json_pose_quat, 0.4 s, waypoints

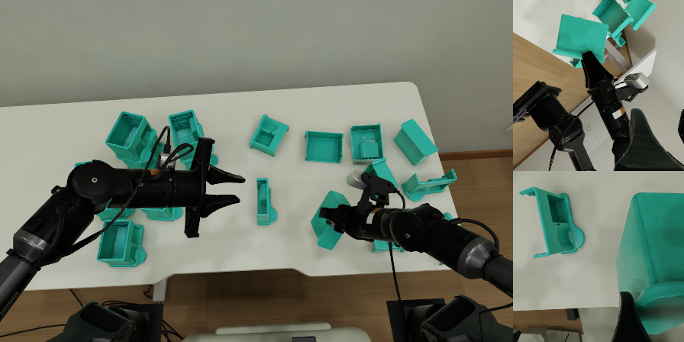R 202 -150 171, 28 34 -90, -17 -90 -40, 43. L 216 66 347, 18 -82 -54, 76 -23 60, 29. Camera 25 8 852, 40 3 -91, -1 -100 -4
{"right": {"position": [0.202, -0.150, 0.171], "rotation": [0.191, -0.968, 0.110, -0.122], "gripper": 0.043}, "left": {"position": [0.216, 0.066, 0.347], "rotation": [0.462, 0.773, 0.414, -0.132], "gripper": 0.029}}

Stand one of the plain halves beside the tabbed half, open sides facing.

{"right": {"position": [0.214, -0.119, 0.218], "rotation": [0.185, -0.888, -0.218, -0.360], "gripper": 0.000}, "left": {"position": [0.216, 0.067, 0.344], "rotation": [0.464, 0.767, 0.421, -0.137], "gripper": 0.030}}
